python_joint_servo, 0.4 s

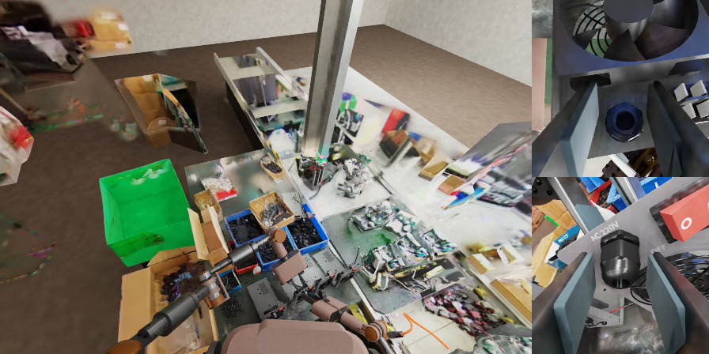R joints 90 -68 -114 -105 58 37 -3, 357 -104 149, 56 72 -41, 45 -68 -58, 30. L joints -135 -106 148 -49 -75 83 -79, 392 -81 147, -51 -49 -71, 56 -81 17, 29. Camera -60 61 1315, 70 3 -71, 5 -100 0
right.servo_j([1.563, -1.187, -1.995, -1.824, 1.007, 0.648, -0.053])
right.gripper.move(0.030)
left.servo_j([-2.355, -1.851, 2.582, -0.847, -1.302, 1.452, -1.379])
left.gripper.move(0.029)

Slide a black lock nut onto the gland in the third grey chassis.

right.servo_j([1.546, -1.173, -1.989, -1.845, 1.012, 0.646, -0.051])
right.gripper.move(0.035)
left.servo_j([-2.421, -1.830, 2.573, -0.859, -1.324, 1.522, -1.327])
left.gripper.move(0.028)
